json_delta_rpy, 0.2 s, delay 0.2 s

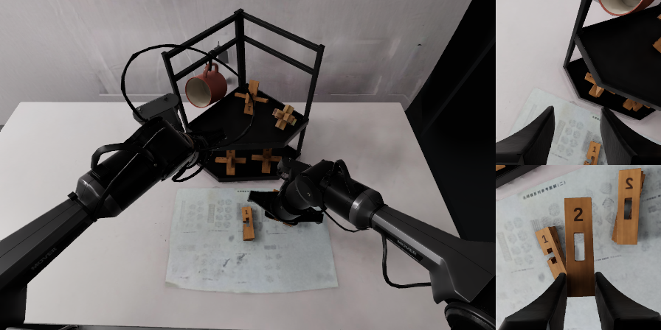R 289 -53 111, 22 21 -95, -20 -95 -25, 24. L 359 134 261, 62 7 -78, 37 -91 21, 40. Camera 10 2 715, 57 2 -82, 2 -100 -1

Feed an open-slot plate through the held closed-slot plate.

{"right": {"position": {"x": 4.9, "y": -21.9, "z": 25.9}, "rotation": {"roll": 11.2, "pitch": 4.4, "yaw": -9.4}, "grip": 0.12}, "left": {"position": {"x": -22.5, "y": -32.8, "z": -42.0}, "rotation": {"roll": 2.9, "pitch": 2.8, "yaw": -3.6}}}
